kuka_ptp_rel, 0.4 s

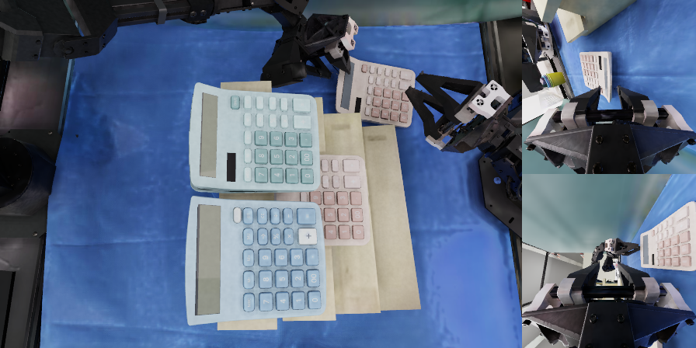R joints 9 5 83 55 -88 88, 124 -223 150, 70 72 1, 1 1 -100, 38. L joints 30 41 -15 -47 44 161, 215 -109 49, -21 -61 -76, 13 75 -64, 36. Camera -142 5 680, 24 4 -97, 1 -100 -4

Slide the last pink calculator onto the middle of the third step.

L: PTP_REL {A1 -0.78, A2 2.22, A3 -2.15, A4 0.11, A5 -0.50, A6 -0.61}
